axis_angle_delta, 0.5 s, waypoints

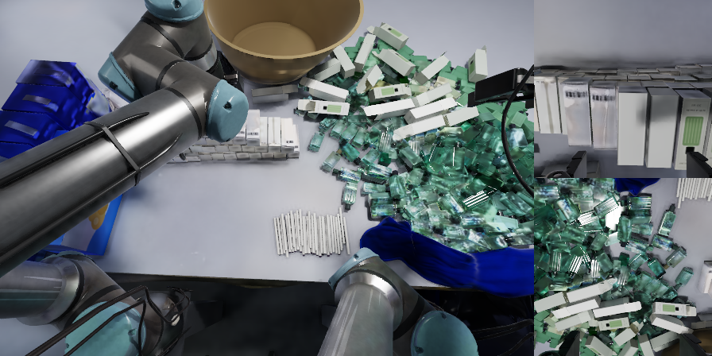R 373 -362 421, 46 0 -89, 1 100 1, 87. L 536 152 238, 26 1 -97, -4 100 0, 87. Camera 76 1 750, 42 3 -91, 3 -100 -2

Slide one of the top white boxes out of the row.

right position: 0.2 0.4 -0.3; rotation: -0.39 -0.48 0.79 1.8
left position: -0.3 0.0 -0.2; rotation: -0.36 -0.76 -0.54 0.1; gripper: 4.8
